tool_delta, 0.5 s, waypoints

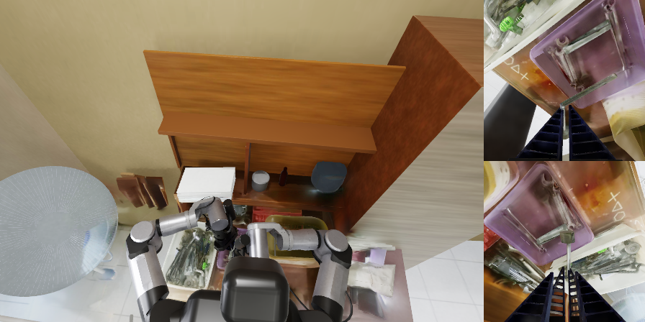R 2 1072 348, -17 97 15, -65 1 -76, 29. L -32 1112 374, 15 98 -13, 65 0 76, 9. Camera 1303, 1 78 62, 100 -2 0

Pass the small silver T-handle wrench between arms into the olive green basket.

R502504541500500500501 L500500499500500500491
